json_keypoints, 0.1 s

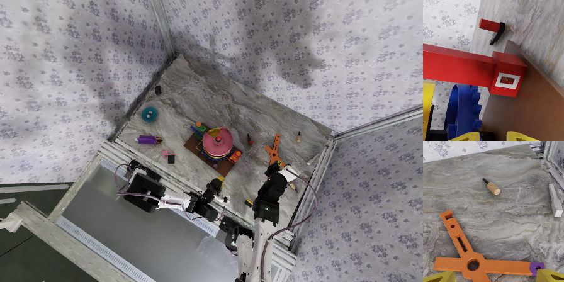R 371 -302 213, 84 -26 -47, -30 -95 0, 42. L 190 -94 78, 96 -17 -22, -26 -27 -93, 13. Camera 168 -44 942, 20 11 -97, 50 -87 0
{"right": {"points": [269.8, -270.4, 269.3, 380.1, -272.6, 212.7, 361.6, -331.5, 212.7]}, "left": {"points": [75.1, -72.6, 103.6, 186.1, -97.9, 62.4, 194.5, -89.2, 92.8]}}

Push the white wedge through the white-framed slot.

{"right": {"points": [292.5, -296.5, 238.6, 401.1, -294.4, 178.9, 384.6, -353.6, 178.6]}, "left": {"points": [75.0, -72.8, 103.7, 186.1, -98.1, 62.7, 194.4, -89.5, 92.6]}}
